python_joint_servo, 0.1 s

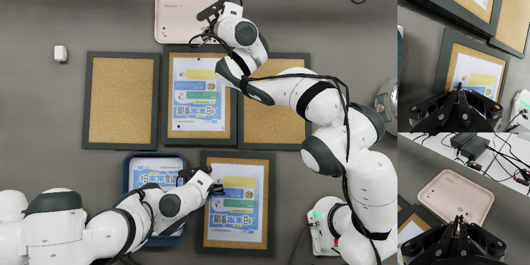R joints 29 55 4 -75 -11 160 7, 724 -52 93, 43 26 -87, 55 -84 2, 9. L joints -76 31 -10 -133 -36 192 -57, 108 -69 26, 9 -43 -90, 17 -88 44, 0. Camera 209 -1 1267, 9 0 -100, 0 -100 0
right.servo_j([0.503, 0.955, 0.076, -1.316, -0.193, 2.789, 0.124])
right.gripper.move(0.009)
left.servo_j([-1.324, 0.539, -0.178, -2.324, -0.634, 3.348, -0.996])
left.gripper.move(0.000)

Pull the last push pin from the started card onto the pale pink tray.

right.servo_j([0.479, 1.097, 0.099, -1.108, -0.173, 2.779, 0.096])
right.gripper.move(0.000)
left.servo_j([-1.323, 0.548, -0.173, -2.323, -0.635, 3.342, -0.996])
